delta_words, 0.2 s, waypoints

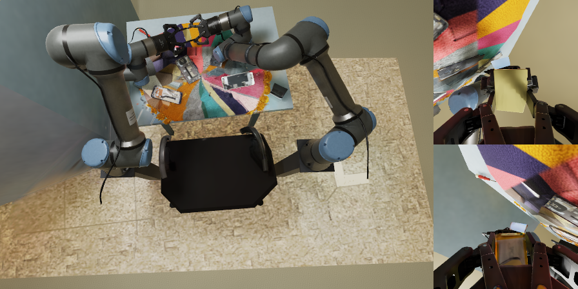R -156 1001 772, -95 24 -18, 29 59 -76, 51. L -156 972 750, 82 25 51, -29 -58 76, 51. Camera 1118, -1 98 22, 100 1 0

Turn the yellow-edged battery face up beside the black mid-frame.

R near 1 tipaway 0 close 8 L left 2 away 1 tipaway 0 open 37
